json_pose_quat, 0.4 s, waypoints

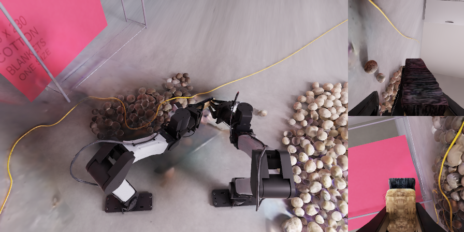R 375 -149 197, 81 57 -14, -22 8 -97, 22. L 336 -99 200, 74 -63 -25, 24 -10 97, 53. Camera -166 25 929, 55 0 -84, -4 -100 -2
{"right": {"position": [0.375, -0.149, 0.197], "rotation": [0.609, -0.632, 0.412, -0.244], "gripper": 0.022}, "left": {"position": [0.336, -0.099, 0.200], "rotation": [0.567, 0.703, 0.360, 0.234], "gripper": 0.053}}

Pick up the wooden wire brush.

{"right": {"position": [0.375, -0.148, 0.197], "rotation": [0.608, -0.633, 0.412, -0.246], "gripper": 0.000}, "left": {"position": [0.346, -0.110, 0.205], "rotation": [0.577, 0.696, 0.357, 0.236], "gripper": 0.003}}
